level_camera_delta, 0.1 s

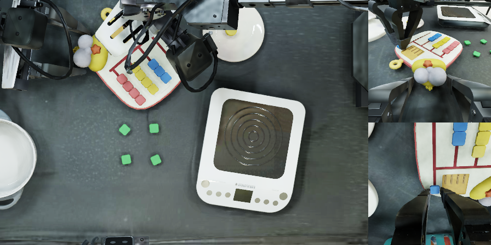R 26 850 156, -5 100 1, -75 -3 -66, 13. L -59 866 106, 87 47 -14, -14 -5 -99, 51. Camera 884, 11 99 0, 99 -11 0

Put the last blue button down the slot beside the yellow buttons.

R504502490500498499487 L500500500500500500463
